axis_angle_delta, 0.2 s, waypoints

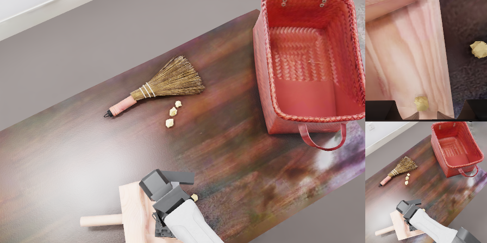R 207 11 24, 3 7 -100, -76 -65 -7, 28. Camera 162 14 1005, 23 -24 -94, -72 -69 0

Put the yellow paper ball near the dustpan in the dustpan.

position: 0.8 -0.6 4.6; rotation: -0.02 -1.00 0.02 2.9; gripper: 4.0
